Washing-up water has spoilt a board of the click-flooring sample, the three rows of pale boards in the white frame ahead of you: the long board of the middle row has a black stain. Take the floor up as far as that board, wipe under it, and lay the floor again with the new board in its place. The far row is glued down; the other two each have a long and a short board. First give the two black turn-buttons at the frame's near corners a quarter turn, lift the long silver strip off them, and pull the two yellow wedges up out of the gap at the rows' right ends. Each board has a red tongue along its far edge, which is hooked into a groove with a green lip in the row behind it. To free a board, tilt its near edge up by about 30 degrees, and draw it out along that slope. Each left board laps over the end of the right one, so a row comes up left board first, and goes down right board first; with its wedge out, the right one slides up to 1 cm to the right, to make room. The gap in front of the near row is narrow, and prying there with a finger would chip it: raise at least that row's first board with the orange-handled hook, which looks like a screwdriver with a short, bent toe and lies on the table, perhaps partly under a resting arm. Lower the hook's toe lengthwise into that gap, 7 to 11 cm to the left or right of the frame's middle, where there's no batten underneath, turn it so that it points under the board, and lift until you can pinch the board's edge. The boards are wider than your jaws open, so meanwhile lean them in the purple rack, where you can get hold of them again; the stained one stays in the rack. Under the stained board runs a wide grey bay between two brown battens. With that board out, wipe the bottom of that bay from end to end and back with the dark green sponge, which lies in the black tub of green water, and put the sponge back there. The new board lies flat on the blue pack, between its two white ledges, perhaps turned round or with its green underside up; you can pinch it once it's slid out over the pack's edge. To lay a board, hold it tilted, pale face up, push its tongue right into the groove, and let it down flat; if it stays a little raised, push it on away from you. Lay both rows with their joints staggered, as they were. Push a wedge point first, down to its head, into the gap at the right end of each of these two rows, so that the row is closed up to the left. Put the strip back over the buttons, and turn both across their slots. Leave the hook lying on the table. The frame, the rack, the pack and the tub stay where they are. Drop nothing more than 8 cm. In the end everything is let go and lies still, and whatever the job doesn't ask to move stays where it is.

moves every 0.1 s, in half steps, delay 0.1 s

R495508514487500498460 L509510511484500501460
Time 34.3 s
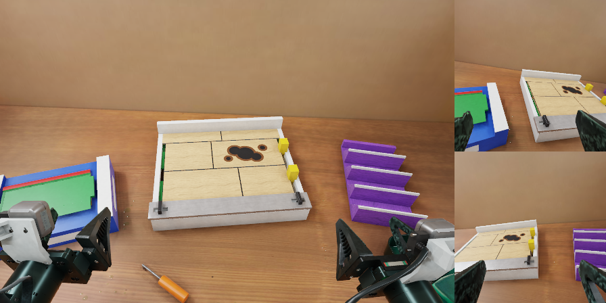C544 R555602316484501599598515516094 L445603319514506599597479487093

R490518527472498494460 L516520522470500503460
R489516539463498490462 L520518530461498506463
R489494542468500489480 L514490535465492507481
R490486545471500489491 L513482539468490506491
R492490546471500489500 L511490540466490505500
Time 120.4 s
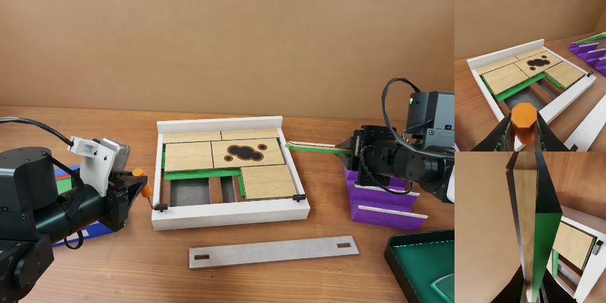C544 R559606360469558575493578438012 L465604338552534578584493447018

R553524512496496502490
R561524512495496504490
R579530513493498503490
R556528511494496501490
R552528510496496502490
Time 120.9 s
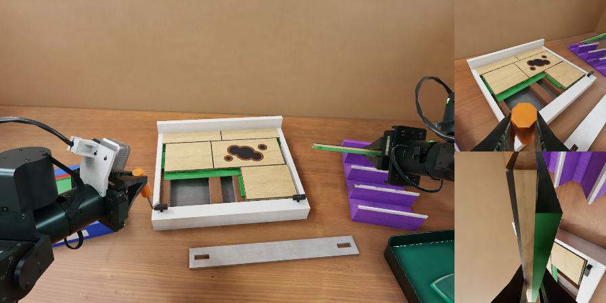C544 R574609362473561575491576435012 L465604338552534578584493447018

R559530511495496504490
R571534512495498504490
R559534508495498504490
R542532506495496504490
R534530507496494505490
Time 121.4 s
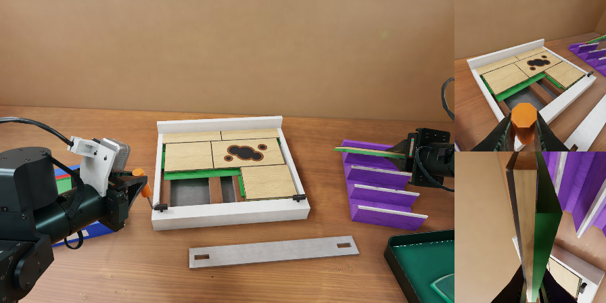C544 R586612363475563574490574434012 L465604338552534578584493447018

R534532507496494505490
R531534505496496505490
R525532503496496505490
R520528502496496505490
R519526504498496506490
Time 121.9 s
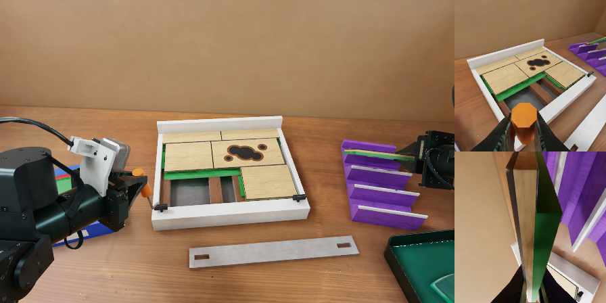C544 R592614364476564573490573433012 L465604338552534578584493447018

R518526503498496506490
R518528503498496506490
R518526503498496506490
R513524502498496506490
R507522500498496506490
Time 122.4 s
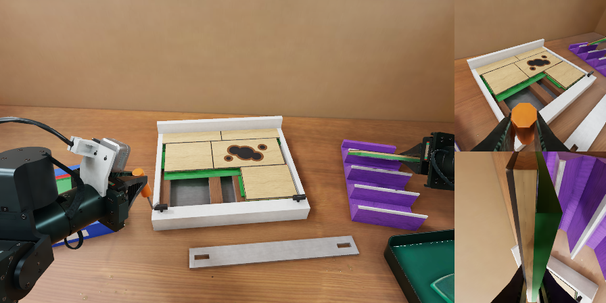C544 R596616364476564573489573433012 L465604338552534578584493447018

R503522500497496508490
R502522501497496508490
R502522501498496506490
R502522501498496506490
R501518498498496506490
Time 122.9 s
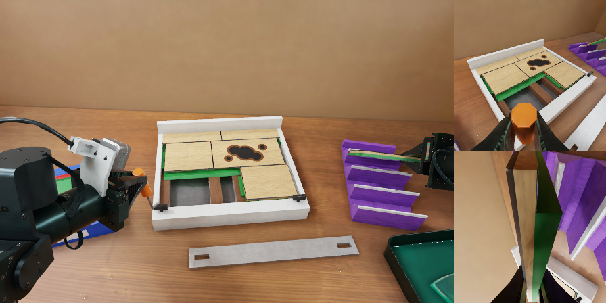C544 R596616365476564573489573432012 L465604338552534578584493447018

R500510500
hold
hold
hold
hold
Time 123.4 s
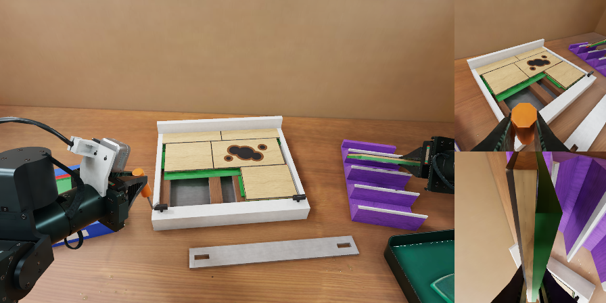C544 R596618364473564572488572432012 L465604338552534578584493447018

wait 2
R502518514497500500490 L527492507499512502490
R502536528494500501490 L552486513500522503490
R501546533494500501490 L577476524502532504490
R502546531494502501490 L589458527509540504490
R497532528 L580458523512536501490
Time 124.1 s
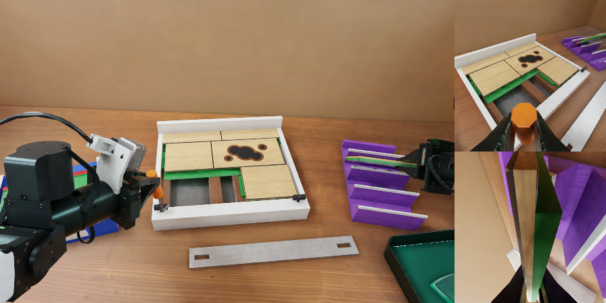C544 R598624368472565570488570430012 L472606340558538572579492440018

R496524526 L582462520512538501490
R496524522 L588466522510542503490
R497522518 L581464522512538501490
R497524515 L583468518512540501490
R495524516 L589474517509542501490
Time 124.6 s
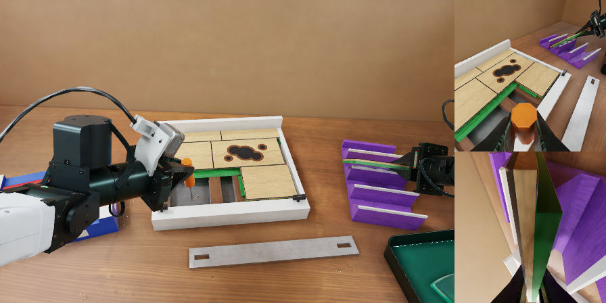C544 R599629371471565570488570430012 L486604345571538559565496424018

R497522515 L581476517509540501490
R495514511 L583480516510540500490
R495508506 L589480517510544500490
R494506505 L582482513508540499490
R494506505 L584486514508542499490
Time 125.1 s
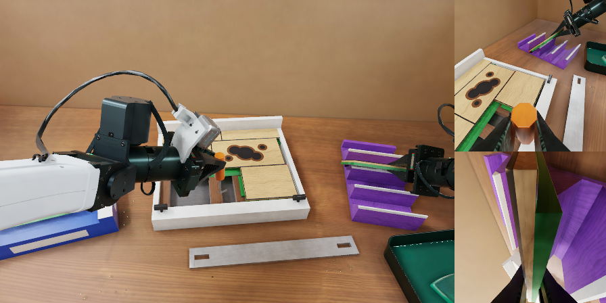C544 R599632373472565570488570430012 L501605349582540542546498411018

R494506505 L588488512508544499490
R494506505 L582488513508540499490
R495504504497502498519 L580492509510540500490
R497504500496502499519 L581494512511542498490
R500502500498502499514 L573502511510538497490
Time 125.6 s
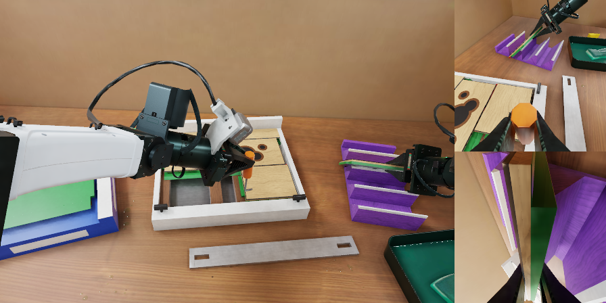C544 R598632374472566570488570430022 L515607353588542524526499404018

R501506496 L559512503508532496490
R499508494 L540526497506522495490
R499508494 L528536496506516495490
R497496483 L519522494505512494490
R496484472 L514516488498510496490
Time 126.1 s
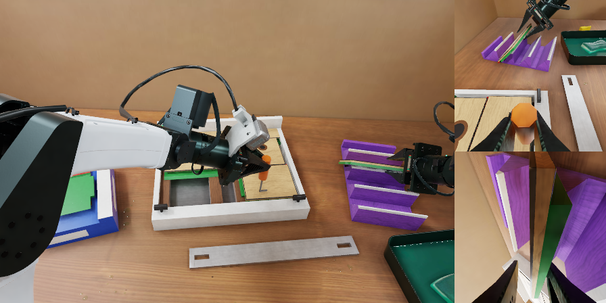C544 R599632374473566570488570430029 L522613356590541515515504401018

R495474462 L512510484497510498490
R497460460 L512508484497510498490
R499450467 L511508485497510498490
R500460476 L511508485495508496490
R500470476 L509506487497508498490
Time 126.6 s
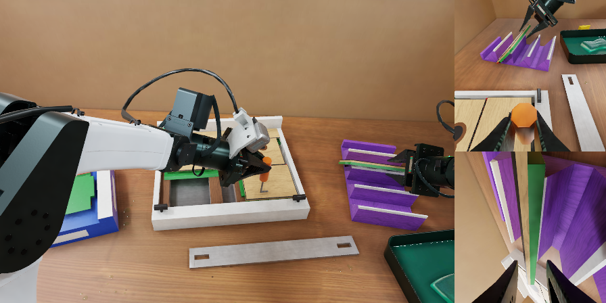C544 R596629370473567569487569428029 L523614356590540514513505401018

R502474474 L507502490
R501472471 L504498495
R504466474
R503468472
R502470474
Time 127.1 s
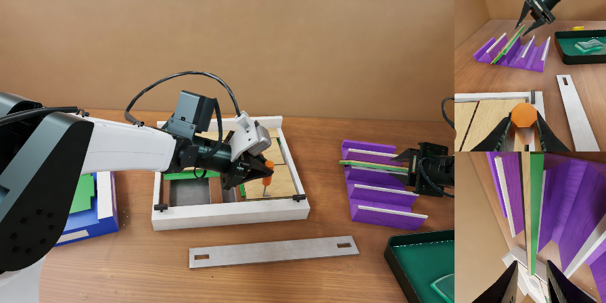C544 R596626368473567569487568428029 L524615354591540510510503401018

R501476478
R501480481
R500482483
R500484483
R502482484 L500498503
R502482484
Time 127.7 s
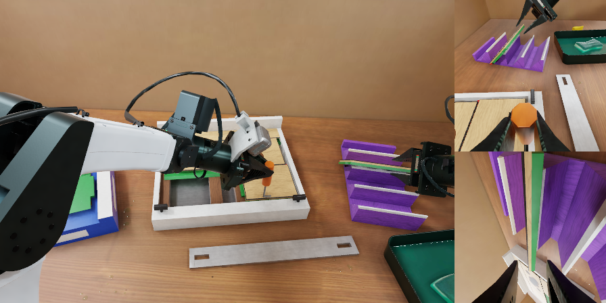C544 R596625366473568569487568428029 L524615354591540510510503401018

R500482490 L499498504
R497490493
R497498498 L500498503
R500504497 L500496503
L500496503
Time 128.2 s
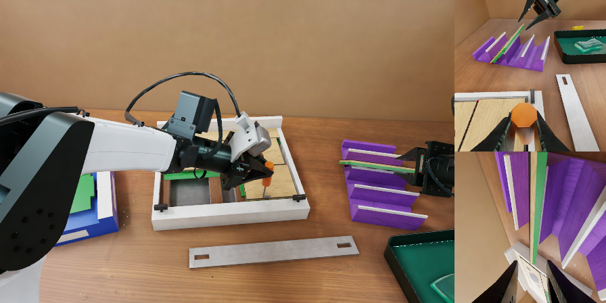C544 R596623365473566570488570429029 L524615354591540510510503401018

L500496503
L500496503
L500496503
L500496503
hold
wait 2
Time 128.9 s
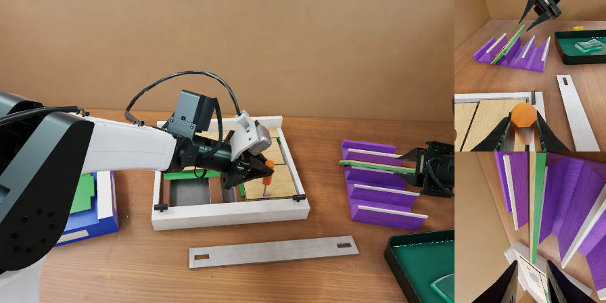C544 R596623365473566570488570429029 L524615354591540510510503401018

hold
R477492494503490500509
R455484487507480497509
R432474481512468497500
R421464480519460494500
R409464479522452494500
R403470477522450494500
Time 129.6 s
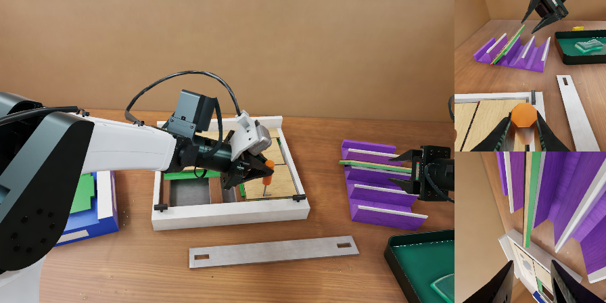C544 R591621361466564569495572430037 L524615354591540510510503401018

R404476475522450494500
R404478475523450492500
R407482475523450492500
R407484475525450493500
R407490475525450493500
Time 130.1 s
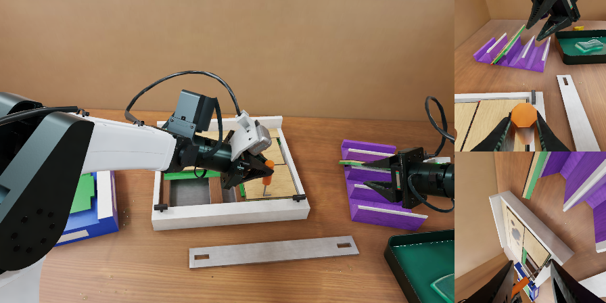C544 R572619355447558562519579442038 L524615354591540510510503401018

R407492472525450493500
R411496473524454495500
R422496475521458495500
R434496479520464497500
R457492488514476498500
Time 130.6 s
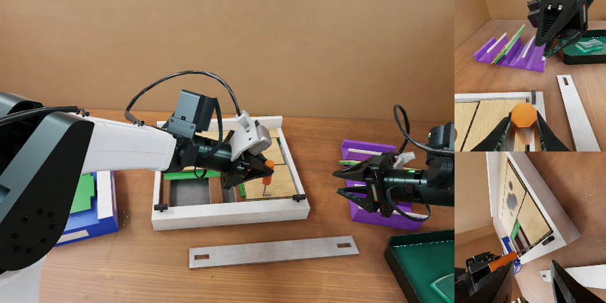C544 R557620350433554551536584458038 L524615354591540511510503401018

R463496490511480498500
R464498491511482498500
R461500489510480500500
R465502490508482499500
R469500492508484499500
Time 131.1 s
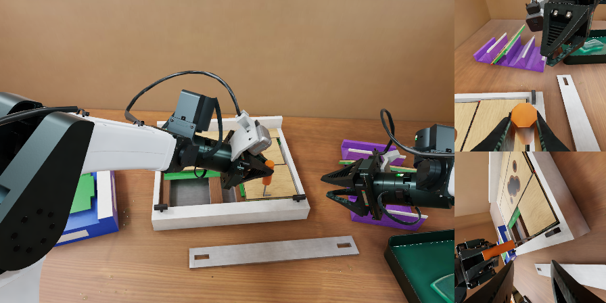C544 R552620348429552547541585466038 L524615354591540511510503401018

R469502492507486500500
R470504490506486502500
R470504493506486502500
R477500498506488502500
R481500499504492501500
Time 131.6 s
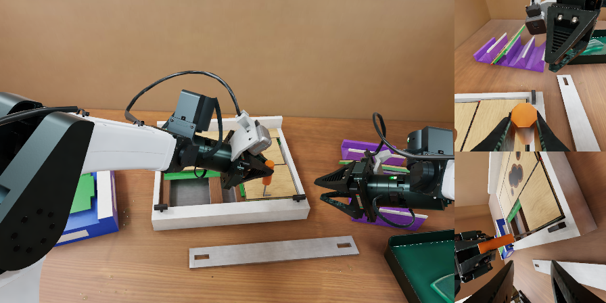C544 R548621347426552544543586472038 L524615354591540511510503401018

R486502499502494501500
R486502499502494501500
R487502501502494501500
R486502499
R489502502
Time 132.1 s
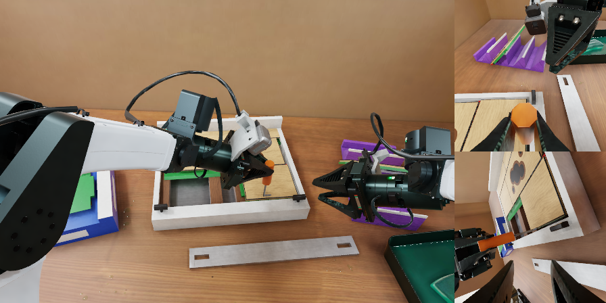C544 R547621347425551543544586474038 L524615354591540511510503401018

R493502503
R498502503
hold
hold
hold
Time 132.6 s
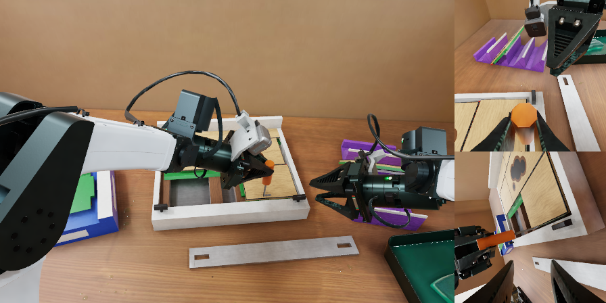C544 R546621346424551541544586475038 L524615354591540511510503401018

R500498503
R500496503
R500496503
hold
R500498503
R500496503
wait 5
L501506498497500500490
L501510498
L501510498
L501510498
L501518498494500501490
L501526498494500501490
L501526498494500501490
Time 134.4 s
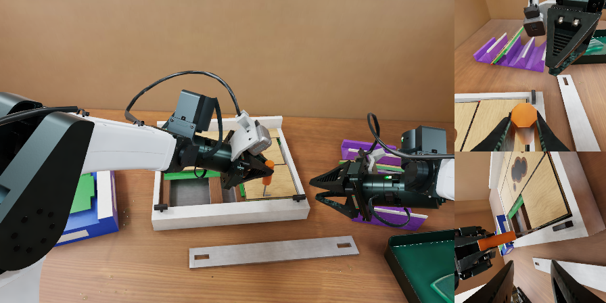C544 R546621347424550541544586475038 L524615354591540510510503401018

L501528498493500503490
L500528497493500503490
L500528497493500503490
L500530497492500501490
L500532497492500501490
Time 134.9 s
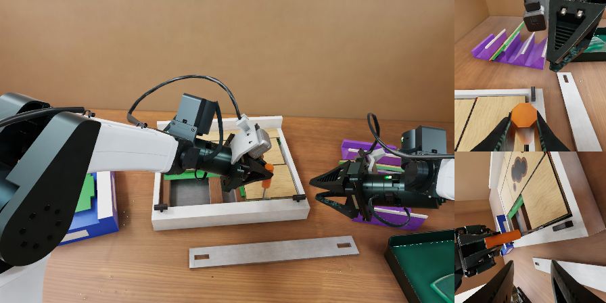C544 R546621347424550541544586475038 L524618354591541510510502401018

L500532497492500501490
L500526497493500503490
L499520494494502501490
L501516496
L501516496
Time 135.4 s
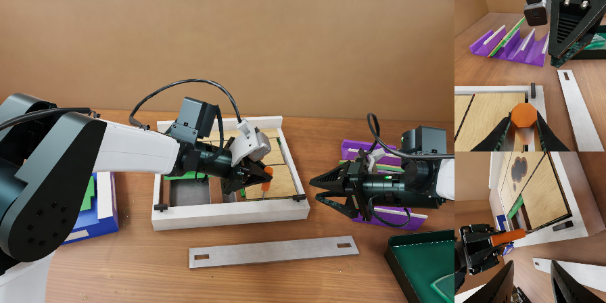C544 R546621347424550541544586475038 L524620355590541509510500401018

L501516496
L499516494
L499512494
L499508494
L499506494
L499506494
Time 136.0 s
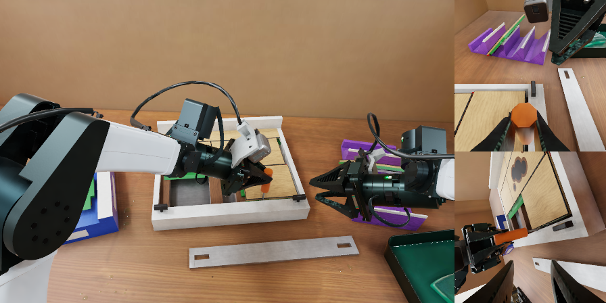C544 R546621347424550541544586475038 L524621355590542509510500401018

L499504494
L499504494
L502502494
L502502494
L502502494
L499502494
L501502496
L501500496
L501500496
L501500496
L501500496
L501500496
L501502496
L501500496
L501500496
L500508497497498500490
L500516497497496500490
L498518499497490500490
L497518500499488502490
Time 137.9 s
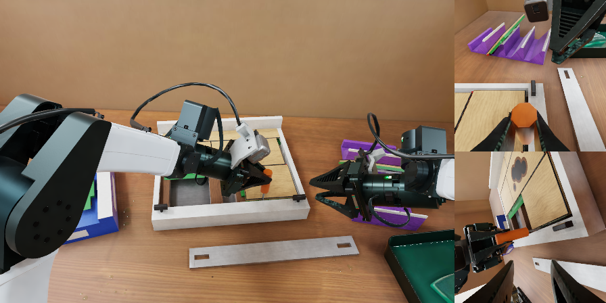C544 R546621347424550541544586475038 L524622355591541509510500401018

L496516502500484503490
L498514503502480504490
L498512503501476506490
L499504504501474506490
L499496504501472506490
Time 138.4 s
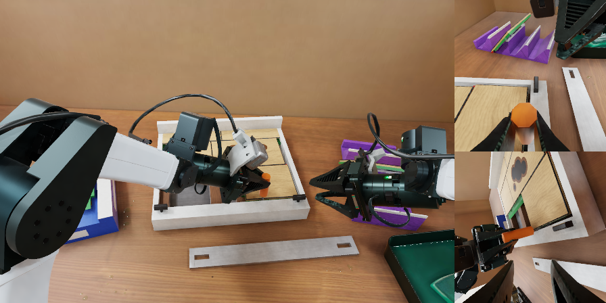C544 R546621347424550541544586475038 L523625355591540516517500401018

L499488504502472504490
L499482504502470504490
L499482504502468504490
L499482504502466501490
L499482504502464501490
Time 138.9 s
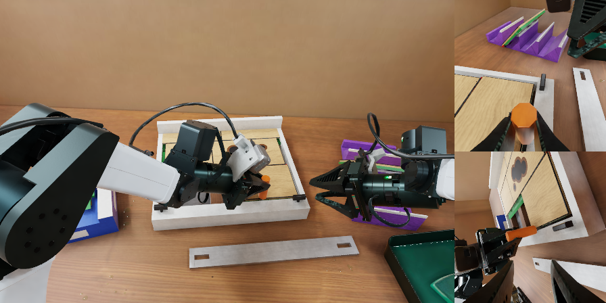C544 R546621347424550541544586475038 L523627355587541527530500405018

L498482506502464501490
L498480506502464501490
L496480505503464500490
L496480505503464500490
L496480505501464498490
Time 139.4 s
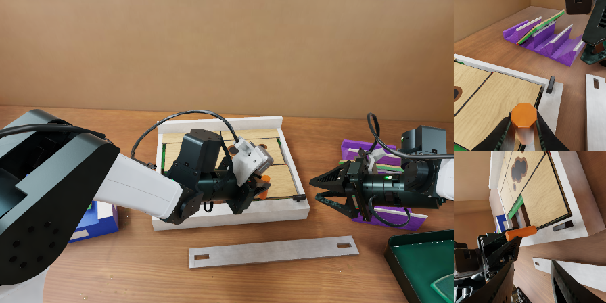C544 R546621347424550541544586475038 L523627355581541542546499411018

L495480504502464497490
L494480505502464497490
L494480505502464497490
L492478504502464497490
L492480504502462497490
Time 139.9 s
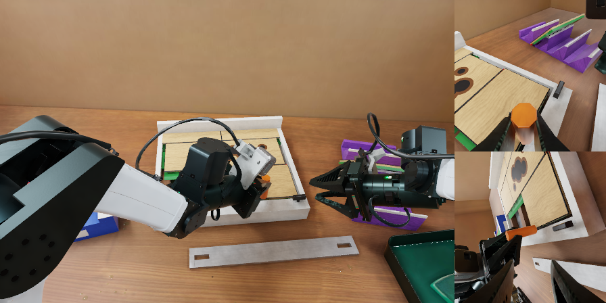C544 R546621347424550541544586475038 L523627356573541555560498420018

L489478505504460495490
L489478505504460495490
L486478505504460495490
L486478505504460495490
L485478504504462495490
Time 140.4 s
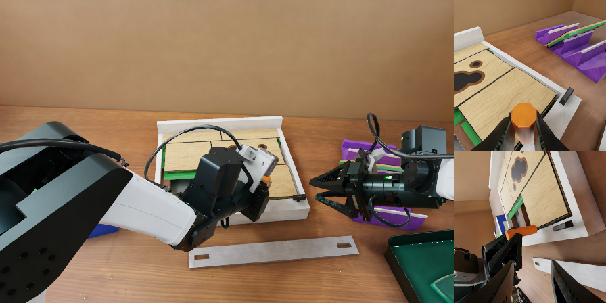C544 R546621347424550541544586475038 L523627356563541567574497433018

L485478504504462495490
R493502503499514504500 L481468506505470494490
R486504505496528509500 L478458506507478490490
R479512492487540515500 L478448506507484490490
R478520486476548520500 L478438506510486490490
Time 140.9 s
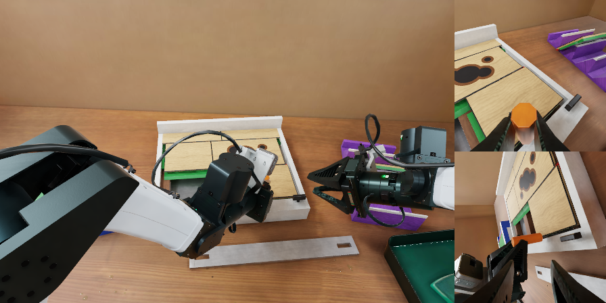C544 R544619350426546550542589480038 L523627356555540573582494443018

R481524489471554523500 L480428508510488490490
R485528494469558522500 L481422509509490491490
R490530497471560523500 L485418511510492493490
R493532503472562522500 L491412513513492492490
R496534509474556518500 L497410515514494491490
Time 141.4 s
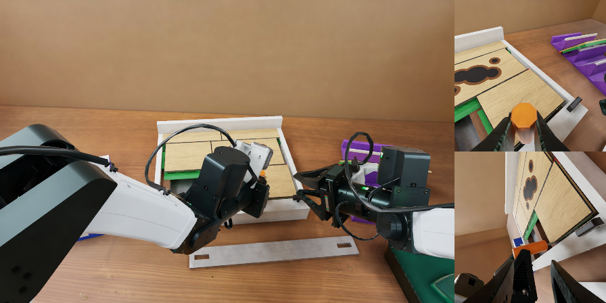C544 R537620349437541565524591465038 L520623356553542574583492445018

R499534514479548515500 L498408516514494491490
R505532516485540511500 L501408516517494490490
R510538510485532507500 L501410516517494490490
R511546505483522503500 L501416516517494490490
R509544504487516501500 L501414516517494490490
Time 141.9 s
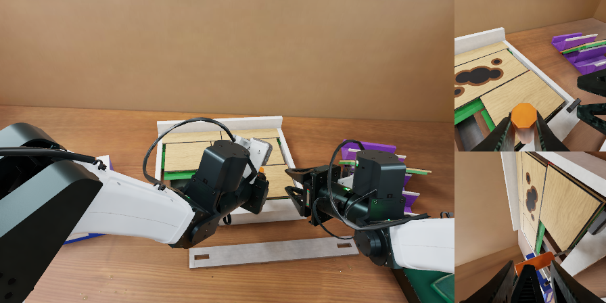C544 R534620353447540575508590458038 L519621357552543573583492445018

R507538507491512499500 L502416514518494489490
R503532510494508498500 L502416514518494489490
R502528511495508496500 L502416514518494489490
R505520511497506498500 L502416514518494489490
R505510511500506497500 L499426514517494490490
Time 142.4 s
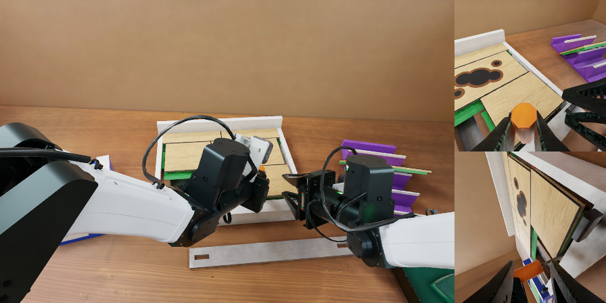C544 R533626354450544575505588452038 L520619357553542574583491445018

R507506510501506498500 L497448515514492495490
R507506507 L492476514510492500490
R508508506 L491494513505492504490
R508510506 L490500510503492502490
R506508505 L491502509502494504490
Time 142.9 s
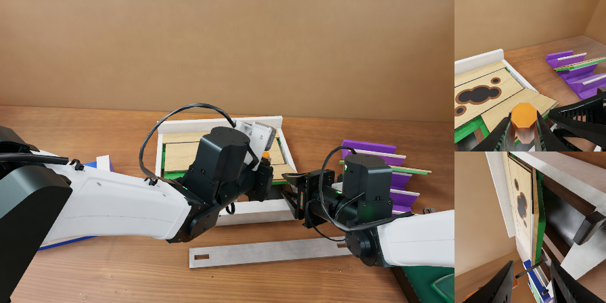C544 R533626355451543575505588453038 L521611357555535576583490445018

R505506504 L493504507
L494504505
L495504504
L496506502
L499506502
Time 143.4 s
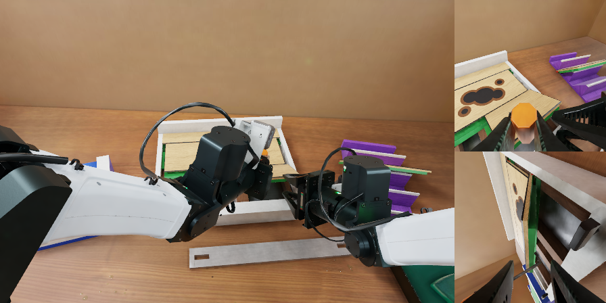C544 R534627355453544576505588452038 L520610358553535577584491446018

L499506502
L499504502
L500506500
L500506500
L500504500
L500504500
L500504500
L500504500
L500504500
L500504500
L500504500
L500504500
L500504500
hold
R493502510497502498495
R487504518495504496495
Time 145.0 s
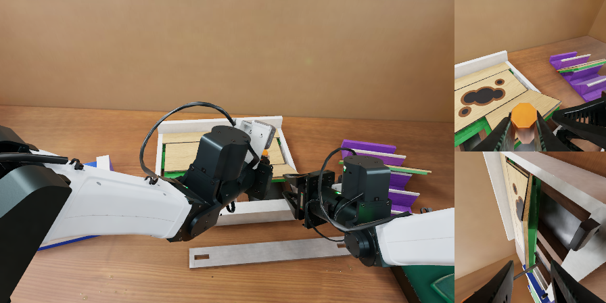C544 R534627355453544576505588452037 L520610358553535577584492446018

R482508524492506497500
R484514525491508496500
R487518525491510496500
R488520523494508495500
R490524520495508496500
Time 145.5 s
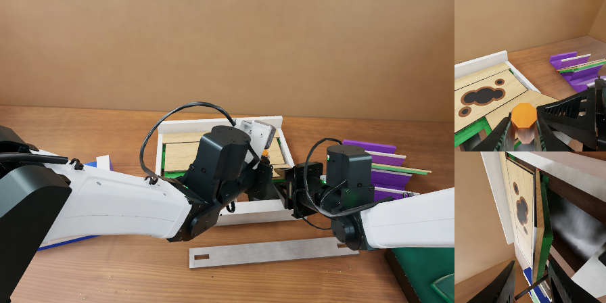C544 R529627361455547576505586450034 L520610358553535577584492446018

R491528519495506496500
R496520512497504498500
R500508507
R503498500
R504496498
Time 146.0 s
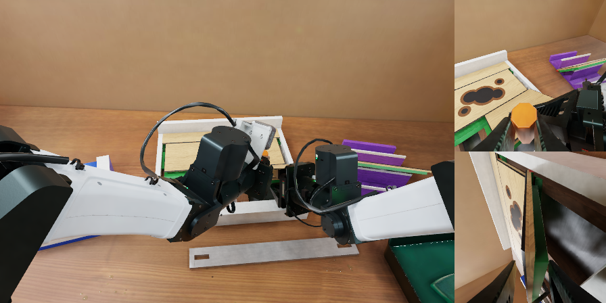C544 R528631363456549575506585448034 L521611358553535577584492446018

R504496498500502500473
R504496498500502500473
R504496498500502500489
R504496498500502500495
R504498498500502500495
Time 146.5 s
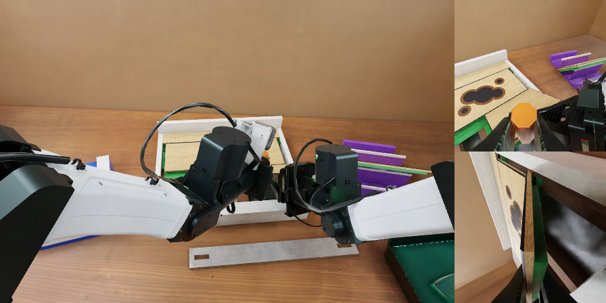C544 R528631363456549575506585448012 L521611358553535577584492446018

R504496498500502500495
R504498498 L487492483
R504498498 L475488470
R502492487 L456480448
R500484476 L443470432
R499486477 L454470447
R496476478 L458476452
R495472479 L459488451
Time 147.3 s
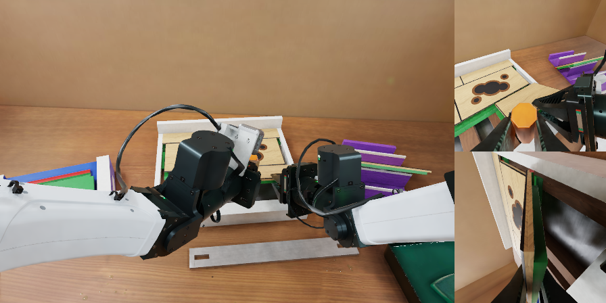C544 R529629361458549576504585447012 L514606351553534577584492446018

R494474481 L465498457
R493464485 L474492468
R495466484 L477498474
R495462486 L478504472
R493458493 L479504475
